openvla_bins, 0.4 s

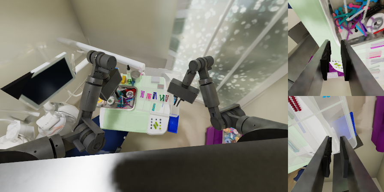R 214 52 823, -10 67 74, 84 46 -29, 11. L -166 8 771, 17 58 79, 43 -77 47, 13. Base. Head -5 58. Camera 816, -1 -53 -85

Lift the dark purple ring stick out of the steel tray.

99 118 125 129 164 181 41 143 134 142 130 130 137 33 128 128 128 128 128
